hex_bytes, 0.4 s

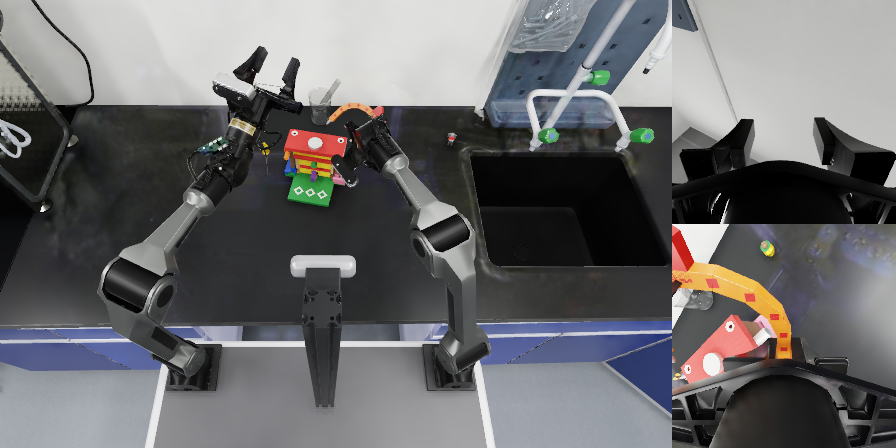R 94 828 680, 4 87 49, 61 37 -70, 13. L -101 516 648, 40 -42 81, -90 0 44, 57. Camera 1038, 2 87 50, 100 -2 0

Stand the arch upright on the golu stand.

8A466977D8C6A07532FFF800800800800800800544
